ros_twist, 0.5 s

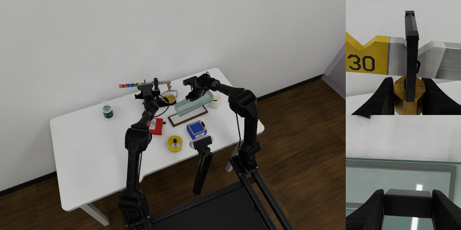R 426 -218 134, 26 0 -96, 9 -100 2, 37. L 593 23 167, 95 -16 -26, -16 -99 0, 22. Camera -316 243 1181, 53 -23 -81, -40 -92 0

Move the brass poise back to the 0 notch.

right_twist: {linear: {x: 0.001, y: 0.004, z: -0.006}, angular: {x: -0.01, y: 0.00, z: 0.01}}
right_gripper: {position: 0.025}
left_twist: {linear: {x: 0.001, y: -0.004, z: -0.031}, angular: {x: 0.00, y: 0.00, z: 0.00}}
left_gripper: {position: 0.011}
